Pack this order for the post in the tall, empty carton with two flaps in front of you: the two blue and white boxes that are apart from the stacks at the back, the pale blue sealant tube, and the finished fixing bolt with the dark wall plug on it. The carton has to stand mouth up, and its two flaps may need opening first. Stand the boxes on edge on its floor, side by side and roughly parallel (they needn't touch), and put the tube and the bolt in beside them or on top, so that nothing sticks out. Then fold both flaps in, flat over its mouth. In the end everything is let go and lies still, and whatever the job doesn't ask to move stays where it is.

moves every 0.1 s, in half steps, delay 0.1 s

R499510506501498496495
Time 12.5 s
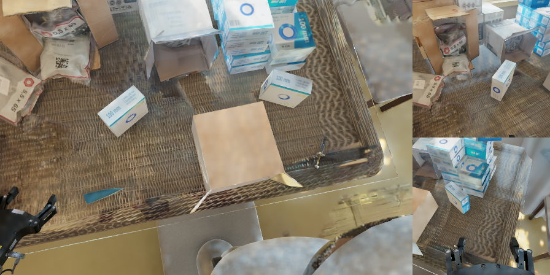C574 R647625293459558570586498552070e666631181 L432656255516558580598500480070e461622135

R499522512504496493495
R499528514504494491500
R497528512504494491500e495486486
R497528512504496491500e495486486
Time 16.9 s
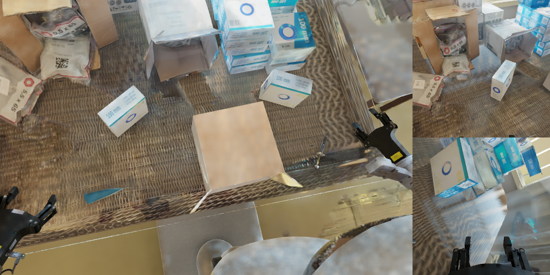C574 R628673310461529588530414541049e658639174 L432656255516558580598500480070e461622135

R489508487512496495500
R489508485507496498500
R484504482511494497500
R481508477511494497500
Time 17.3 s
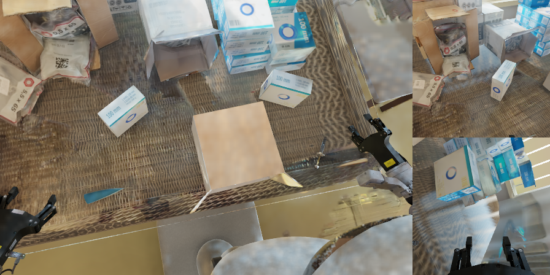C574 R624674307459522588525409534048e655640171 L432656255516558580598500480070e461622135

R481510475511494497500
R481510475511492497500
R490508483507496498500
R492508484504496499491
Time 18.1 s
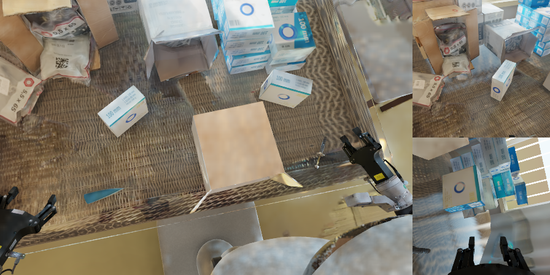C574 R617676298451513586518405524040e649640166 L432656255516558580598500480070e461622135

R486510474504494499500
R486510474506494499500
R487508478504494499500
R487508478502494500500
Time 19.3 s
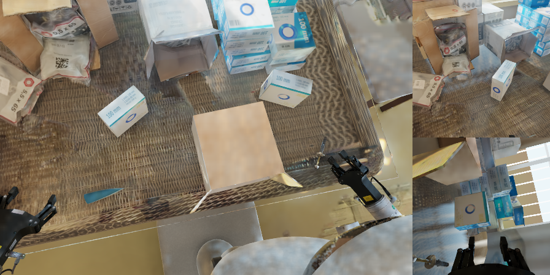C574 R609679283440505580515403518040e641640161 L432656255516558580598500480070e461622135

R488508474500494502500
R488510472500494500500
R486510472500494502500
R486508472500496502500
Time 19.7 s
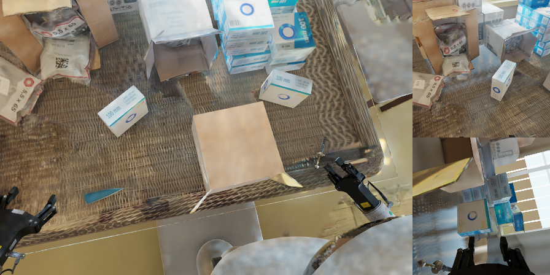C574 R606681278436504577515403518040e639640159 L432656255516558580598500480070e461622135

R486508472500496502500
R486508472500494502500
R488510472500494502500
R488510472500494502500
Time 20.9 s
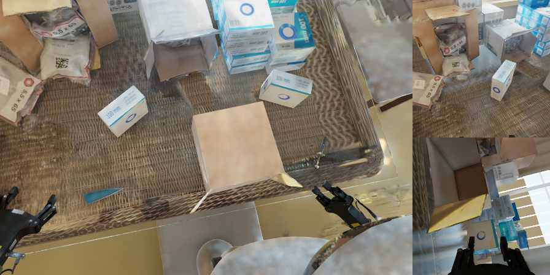C574 R597684262427501568516403519040e638634157 L432656255516558580598500480070e461622135

R478506478500494500500e514486503
R475506477500492500500
R474506479500492500500
R476504482500492500500
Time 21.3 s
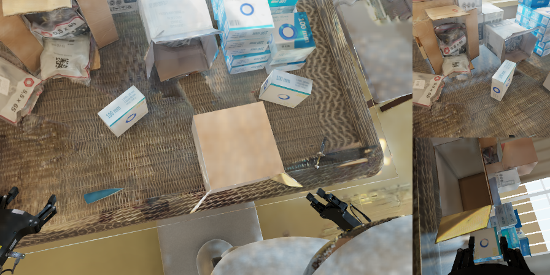C574 R593686258424501565515403519040e639633157 L432656255516558580598500480070e461622135

R476502482502492500500
R478502482502492500500
R475500492502492499500
R473498502505494497500
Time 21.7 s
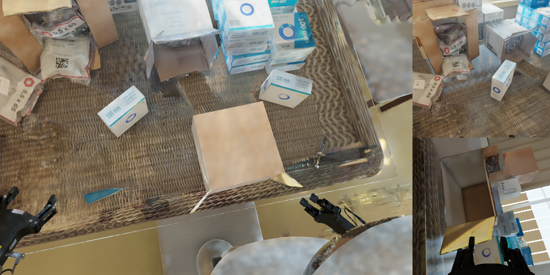C574 R589686255420501560513403519040e640633157 L432656255516558580598500480070e461622135

R470496505507492496500
R468496505509492496500
R470496505509492496500
R472492512507494498500
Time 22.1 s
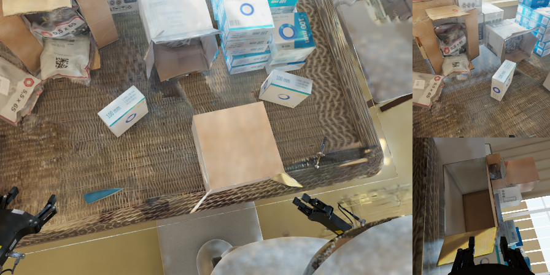C574 R583686256417500556510402514040e640635158 L432656255516558580598500480070e461622135

R474490514507496496500
R478488515509496496500
R480492514507496496500
R480494514507496498500
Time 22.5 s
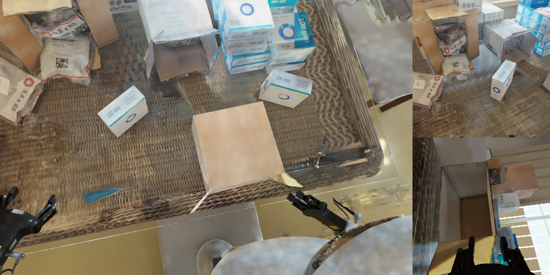C574 R578684259416500554506401510040e640639159 L432656255516558580598500480070e461622135

R481492512507496498500
R486494509505498497500
R490494508505498497500
R490494508
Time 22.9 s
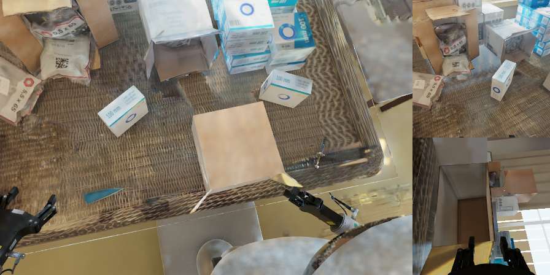C574 R576683261415500553504400507040e640641160 L432656255516558580598500480070e461622135

R489492510504498499500
R490492508
R490494508503500497500
R492494506
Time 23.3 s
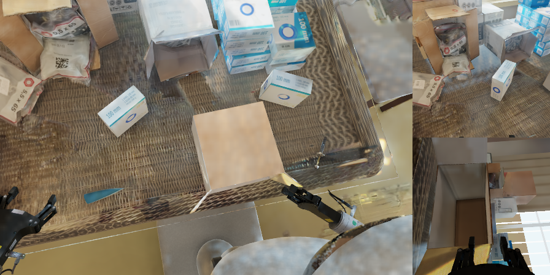C574 R574682262415501552502400505040e640642161 L432656255516558580598500480070e461622135

R494494507504498499500
R494496507
R495496505
R495496503
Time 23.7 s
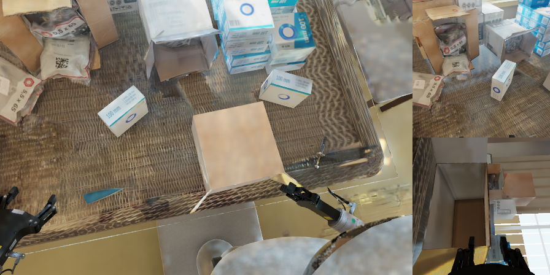C574 R574682263414500551502400503040e640643161 L432656255516558580598500480070e461622135

R493496504502500499500
R493496504
R495496505
R495496505502500499500
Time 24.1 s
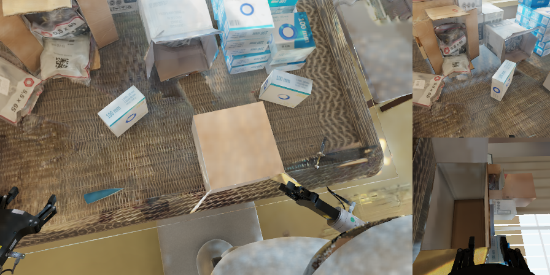C574 R573681264414501551501400502040e640643161 L432656255516558580598500480070e461622135

R495494505
R493496504
R493496504502498500500
R495494505
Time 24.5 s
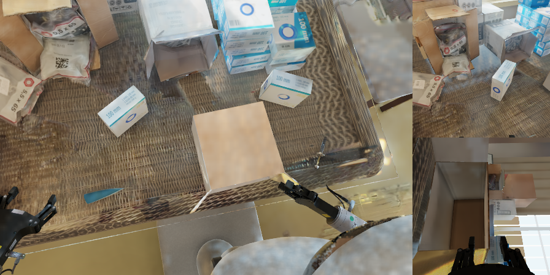C574 R572680265414500551500400501040e640644162 L432656255516558580598500480070e461622135

R495496503
hold
hold
hold
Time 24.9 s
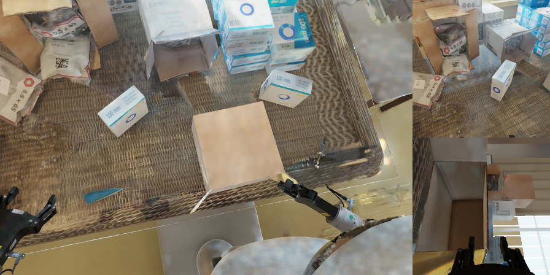C574 R571680266414500551500400501040e639646162 L432656255516558580598500480070e461622135

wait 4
R490500506
R481500512
R473496516
R476496515
R478496515502500500500
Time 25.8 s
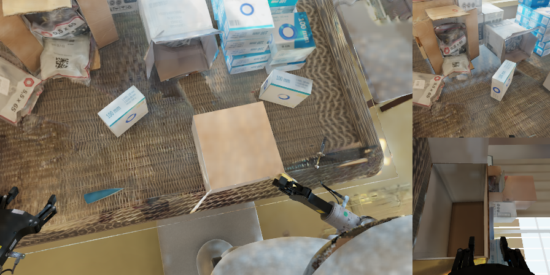C574 R567680268414501550500400501040e639649164 L432656255516558580598500480070e461622135

R477496517
R477496517
R478496515
R486496509
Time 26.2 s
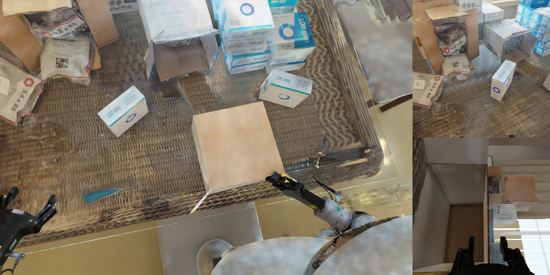C574 R562680270413501550500400501040e637652165 L432656255516558580598500480070e461622135

R487496509
R487500511
R485498511
R487498511e504510509
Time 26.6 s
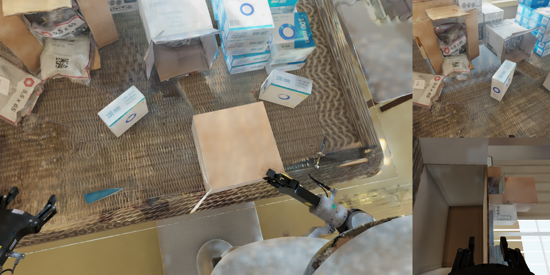C574 R559680272413500550500400501040e636655167 L432656255516558580598500480070e461622135

R489498510e504510509
R493500504
R493500504
R492500506
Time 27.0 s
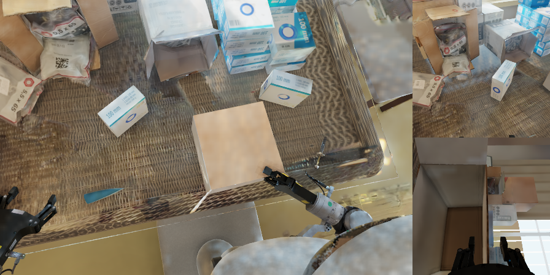C574 R557680273413500550500400501040e636656168 L432656255516558580598500480070e461622135

R492500506
R497500505502500500460
R499500504502500500460
R501502502500500498472
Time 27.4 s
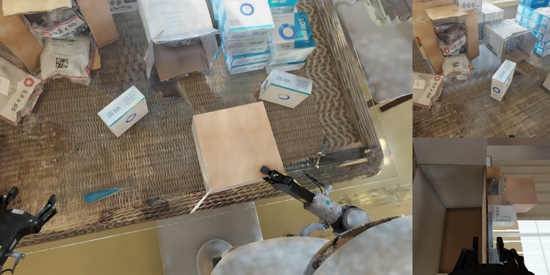C574 R556679274413500550500400500006e636657168 L432656255516558580598500480070e461622135

R502502500500500498491
hold
hold
hold
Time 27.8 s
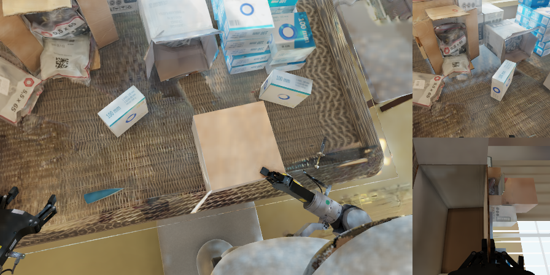C574 R556679274413500550500400500003e636657168 L432656255516558580598500480070e461622135

R502490500
R500478500
R500468500
R500478500
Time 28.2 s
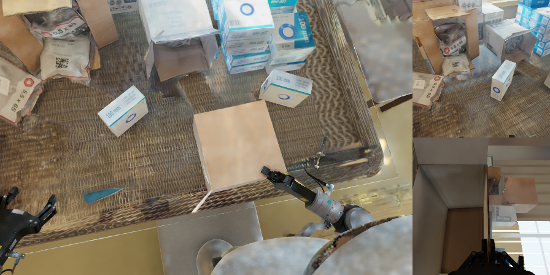C574 R556676274413501550499400500003e636657168 L432656255516558580598500480070e461622135

R500490500
hold
R499496498
R499496498
R498496500
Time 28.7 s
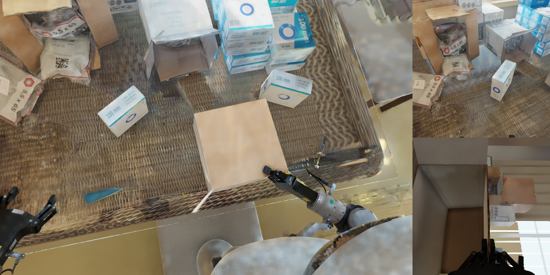C574 R556676274413501550499400500003e636657168 L432656255516558580598500480070e461622135

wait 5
R506494508498496501498
R512490517496492501498
R516492527496490499498
R516492527496490499498
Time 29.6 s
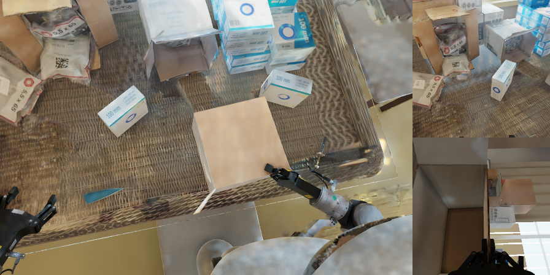C574 R558673276411500545501400503003e639659172 L432656255516558580598500480070e461622135

R516492527498490500498
R519492525498490500498e553504552
R515496522499492498498e551496545
R509496521495492495498
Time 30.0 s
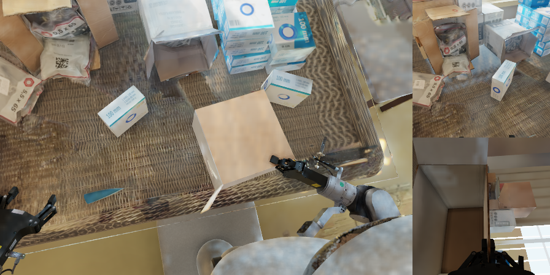C574 R560671281408501538502400507003e647661182 L432656255516558580598500480070e461622135

R508490525492494498498
R508486529494494499498
R509488529495494497498
R508488529495492497498e548484559
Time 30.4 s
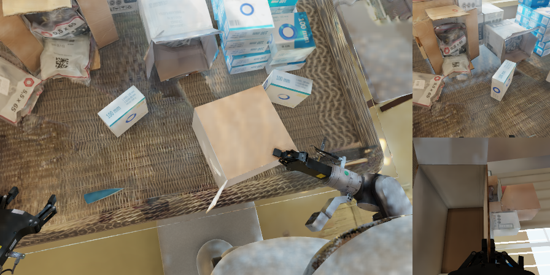C574 R562668286406503534501401513003e655660191 L432656255516558580598500480070e461622135

R508488529495492497498e545480560
R506494520495494497498
R501492521493496496498
R497488522489498495498
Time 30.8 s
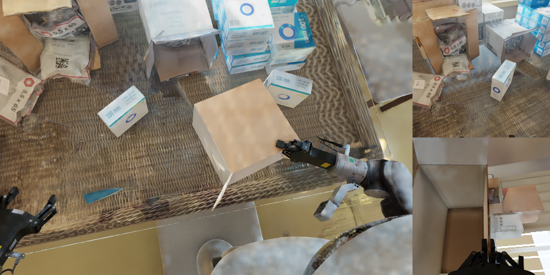C574 R562666289405505530500402518003e661657200 L432656255516558580598500480070e461622135

R494484523489498493498
R491484520491496496498
R490482522491496496498
R494484525489498495498
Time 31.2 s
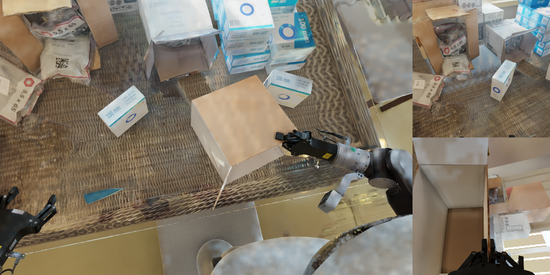C574 R560662293404510527497404526003e665654208 L432656255516558580598500480070e461622135

R498490516495498497498
R494490515495500495498
R488488518489502493498
R484482517487500493498
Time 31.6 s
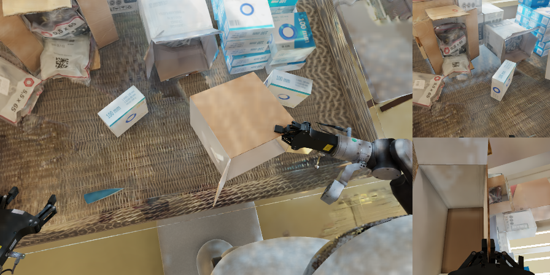C574 R559660297405515527495406533003e668650215 L432656255516558580598500480070e461622135

R484482517489500495498
R483480519489500495498
R488486514493500496498
R489486512493502494498
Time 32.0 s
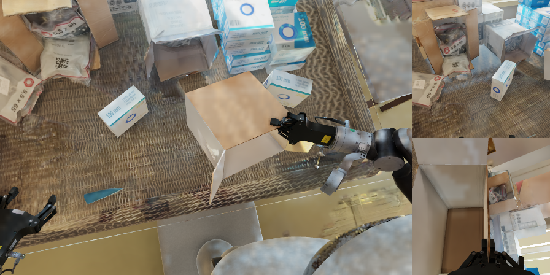C574 R555656300405520525492410542003e670647224 L432656255516558580598500480070e461622135

R485486513487504493498
R480480514487502493498
R480480516487502493498
R484482517491504496498
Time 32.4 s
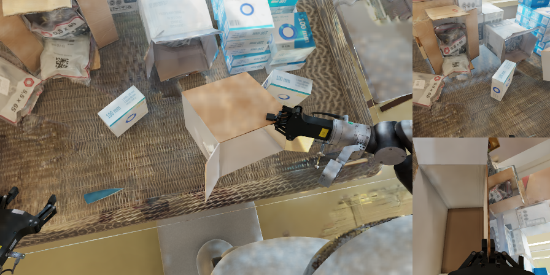C574 R552654302407527525489415552003e669646231 L432656255516558580598500480070e461622135

R482480516491504496498
R478482515485504494498
R478478515485504494498
R477478517487504495498
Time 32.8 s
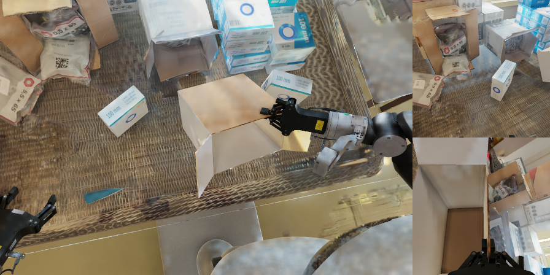C574 R548652304409533524487422561003e667648237 L432656255516558580598500480070e461622135

R487484513492502498498
R486486515490504498498
R484492517483506494498
R475484519481506493498
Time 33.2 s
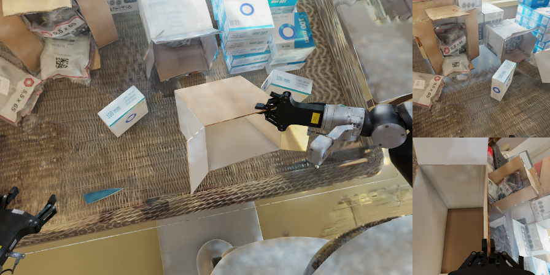C574 R544650306411539523486429569003e662650244 L432656255516558580598500480070e461622135

R479484518487504495498
R480484516486504497498
R479492518479506493498
R475490519477506492498
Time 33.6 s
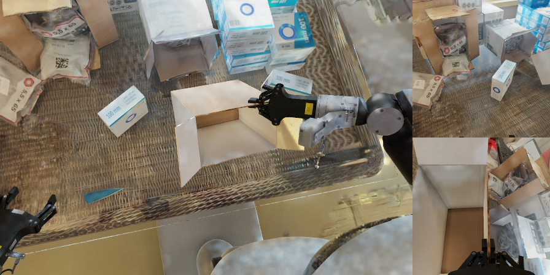C574 R539649309414548519486442580003e655652254 L432656255516558580598500480070e461622135

R484488515488502497498
R484492515486502497498
R481504518479506493498
R477498519479506493498
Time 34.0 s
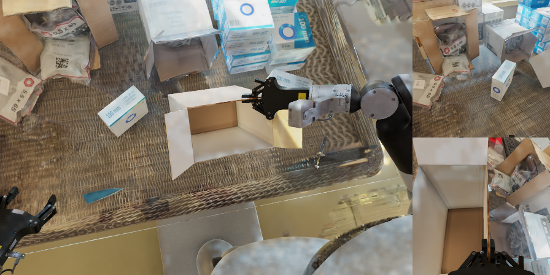C574 R536649311416552516486452586003e650652261 L432656255516558580598500480070e461622135

R479502518477506492498
R479506520477506492498
R479508518477506492498
R482510516480506491498e479472534
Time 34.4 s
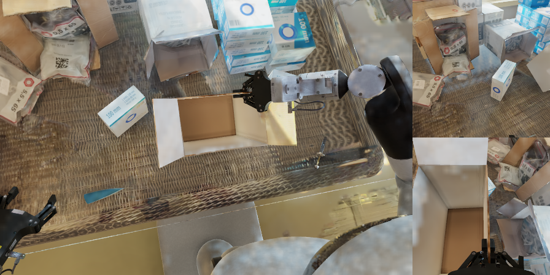C574 R531651314420560508487470595003e642649270 L432656255516558580598500480070e461622135

R482514516480506491498e482468531
R485516521480508491498
R488510514487506495498
R489512510487506495498
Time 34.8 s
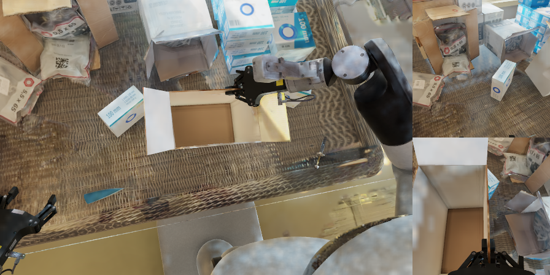C574 R529653316424564504490481598003e638645274 L432656255516558580598500480070e461622135

R489520512483508492498e488480518
R487524511481508491498e487476520
R490520516485508492498
R493522513489506495498
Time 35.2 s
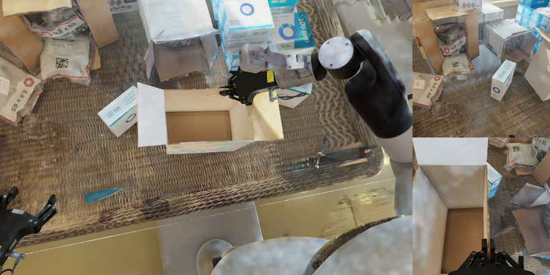C574 R526658318427569500494493600003e635643277 L432656255516558580598500480070e461622135

R494524509491504496498
R494528507491504496498
R495530505493504496498
R499526506497504497498e504494501
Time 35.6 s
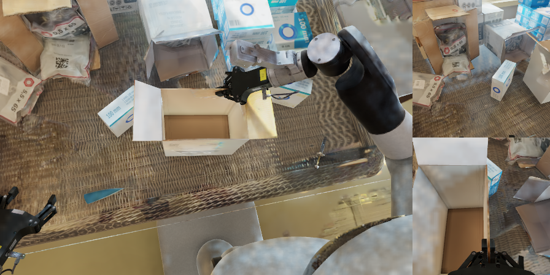C574 R524663319429570498496499600003e633643278 L432656255516558580598500480070e461622135

R501524504e508492500
R507510506
R505502505
R503500505500500500534
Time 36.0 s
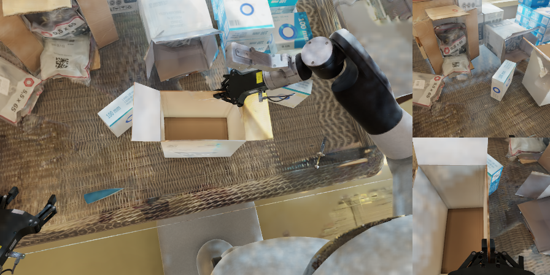C574 R524666319429571498497500600003e634643278 L432656255516558580598500480070e461622135

R503500505500500500534
R503500503498502500527
R503502503498502500509
hold
